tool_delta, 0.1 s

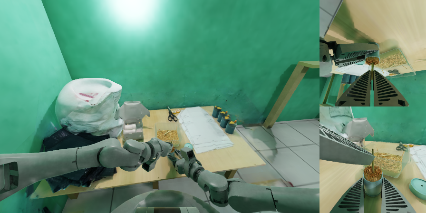R 71 648 496, -42 44 79, 89 0 47, 48. L 60 571 491, 46 60 65, -82 0 58, 4. Base. Camera 678, 0 54 84, 100 0 0

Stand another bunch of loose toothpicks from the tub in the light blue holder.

R500500500500500500497 L510500507500500500497 B500500500
